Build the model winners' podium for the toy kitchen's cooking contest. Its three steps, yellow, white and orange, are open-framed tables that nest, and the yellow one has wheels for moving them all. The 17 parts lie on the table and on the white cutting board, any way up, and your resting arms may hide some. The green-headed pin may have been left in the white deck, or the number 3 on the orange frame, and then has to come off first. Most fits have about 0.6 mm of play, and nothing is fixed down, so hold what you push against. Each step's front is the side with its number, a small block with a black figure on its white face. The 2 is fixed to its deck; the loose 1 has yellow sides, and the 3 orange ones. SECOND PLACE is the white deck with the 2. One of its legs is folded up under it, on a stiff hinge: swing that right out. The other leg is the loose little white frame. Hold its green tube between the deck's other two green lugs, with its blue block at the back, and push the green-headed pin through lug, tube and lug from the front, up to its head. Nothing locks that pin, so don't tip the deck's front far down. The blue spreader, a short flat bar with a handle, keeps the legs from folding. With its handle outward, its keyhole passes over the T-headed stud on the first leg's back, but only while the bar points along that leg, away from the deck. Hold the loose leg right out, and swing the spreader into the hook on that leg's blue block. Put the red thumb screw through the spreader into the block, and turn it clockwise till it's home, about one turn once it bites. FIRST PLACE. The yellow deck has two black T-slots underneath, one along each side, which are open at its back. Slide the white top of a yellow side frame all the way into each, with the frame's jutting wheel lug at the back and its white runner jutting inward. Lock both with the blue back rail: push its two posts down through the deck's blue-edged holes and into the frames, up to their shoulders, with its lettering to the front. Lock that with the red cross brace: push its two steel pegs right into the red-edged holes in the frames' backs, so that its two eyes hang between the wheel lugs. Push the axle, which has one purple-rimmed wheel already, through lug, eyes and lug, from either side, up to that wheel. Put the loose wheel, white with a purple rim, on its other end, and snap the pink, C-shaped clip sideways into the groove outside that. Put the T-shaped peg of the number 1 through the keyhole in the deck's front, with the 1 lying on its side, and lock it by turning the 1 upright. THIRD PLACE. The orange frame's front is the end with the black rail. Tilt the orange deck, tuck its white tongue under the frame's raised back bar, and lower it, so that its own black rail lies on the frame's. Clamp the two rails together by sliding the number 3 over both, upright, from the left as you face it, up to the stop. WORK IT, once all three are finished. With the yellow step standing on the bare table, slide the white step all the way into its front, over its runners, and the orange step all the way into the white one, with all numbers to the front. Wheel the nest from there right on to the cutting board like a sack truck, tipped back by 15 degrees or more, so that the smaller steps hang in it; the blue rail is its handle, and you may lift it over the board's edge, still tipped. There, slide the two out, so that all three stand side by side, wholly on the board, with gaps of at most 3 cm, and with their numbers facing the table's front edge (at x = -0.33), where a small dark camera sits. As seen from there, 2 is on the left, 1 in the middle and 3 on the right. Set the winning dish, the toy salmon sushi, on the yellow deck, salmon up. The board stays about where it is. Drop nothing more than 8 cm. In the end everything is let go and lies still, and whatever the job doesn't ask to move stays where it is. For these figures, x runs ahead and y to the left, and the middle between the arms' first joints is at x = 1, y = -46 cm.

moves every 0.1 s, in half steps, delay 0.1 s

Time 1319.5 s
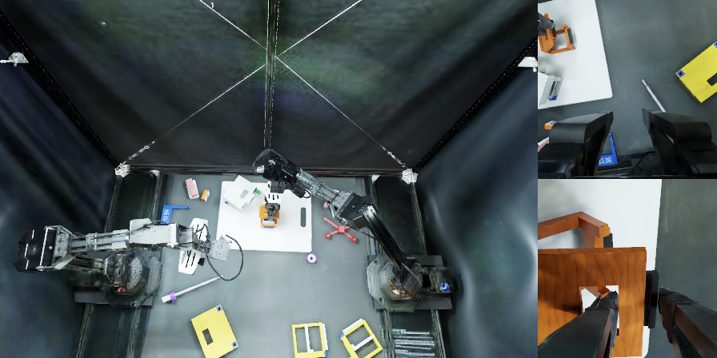C565 R507791352497578438499438422022 L458752312525597502521493598033

R497502495520500501490
R498506493526500500490
R497506495527500501490
R498508496527500501490
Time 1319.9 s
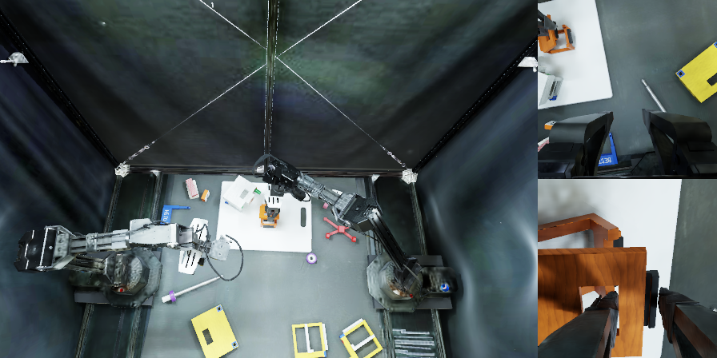C565 R507793352496584446498446416022 L458752312525597502521493598033

R497508495527500501490
R497508495527500501490
R497510495526500500490
R498510496526500500490
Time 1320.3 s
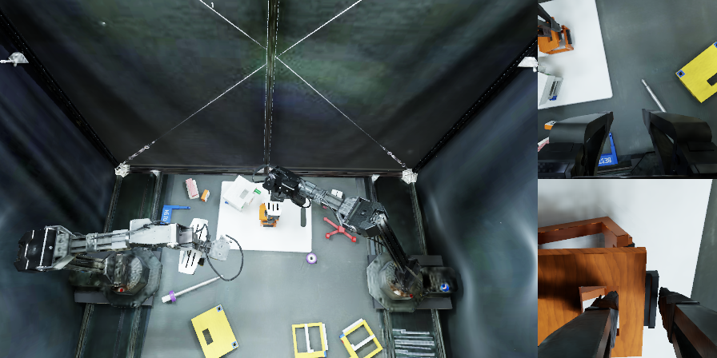C565 R507795352496591460498460409022 L458752312525597502521493598033

R500510497527500499490
R498510496528500500490
R497510495527498501490
R497510497526498500490
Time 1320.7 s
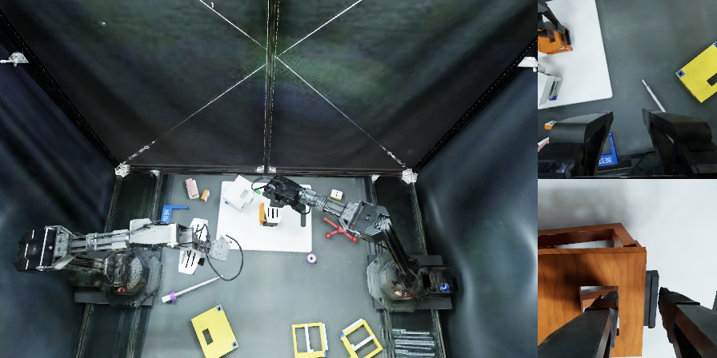C565 R507798352496597476497476403022 L458752312525597502521493598033

R497508497526500500490
R498508496523500500490
R498506496520498501490
R497506497518498499490
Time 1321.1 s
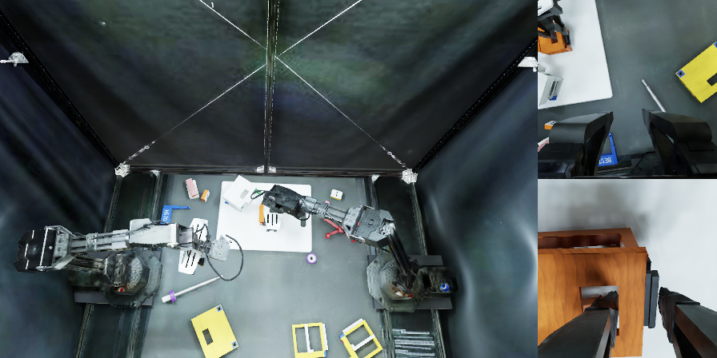C565 R507800352497599490497490401022 L458752312525597502521493598033

R497504497517498501490
R498504496513498500490
R500502497510498500490
R500500497506498499490
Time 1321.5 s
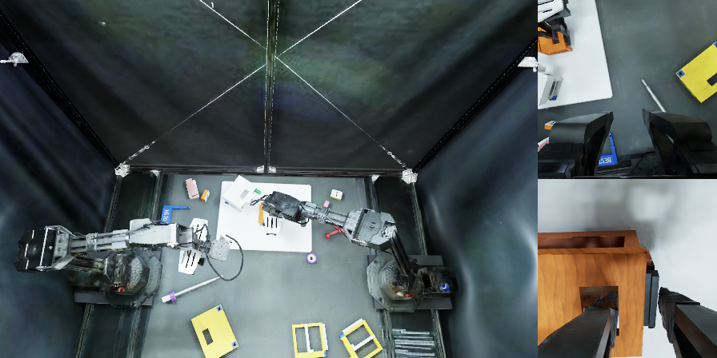C565 R507801352497600498497498400022 L458752312525597502521493598033

R501500496
R501504498
R503508500501500498490
R503508500
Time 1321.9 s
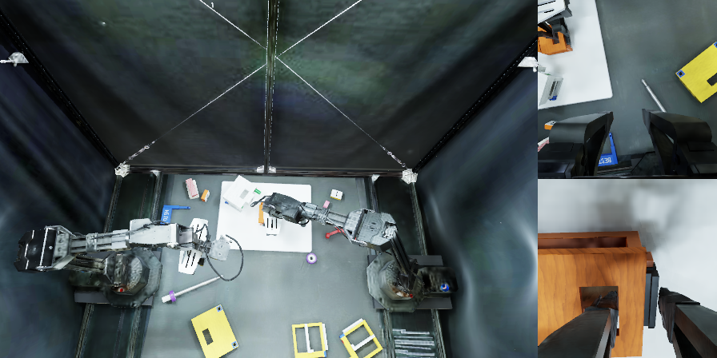C565 R507801352497600499497499400022 L458752312525597502521493598033

R503506500
R503506500
R503506500
R503504500
R503504500
R501506498
hold
hold
hold
R501506498
hold
R501504498
R501504498
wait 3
R501506498498500499514 L505518517502502504530
R503508497498500499512 L509536530501502508530
